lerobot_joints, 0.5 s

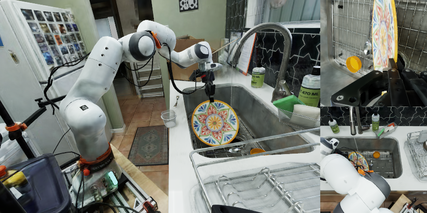R joints 2 42 -6 -74 -21 96 41, 647 -129 254, -33 -40 -86, 53 68 -51, 4. Camera -93 -593 659, 55 71 -43, 74 -66 -14
{"j1.pos": 1.7, "j2.pos": 41.6, "j3.pos": -5.5, "j4.pos": -73.8, "j5.pos": -21.0, "j6.pos": 95.8, "j7.pos": 40.5, "grip.pos": 5}

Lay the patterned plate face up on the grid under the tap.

{"j1.pos": 2.1, "j2.pos": 54.3, "j3.pos": -3.9, "j4.pos": -61.9, "j5.pos": -18.3, "j6.pos": 98.7, "j7.pos": 43.3, "grip.pos": 0}
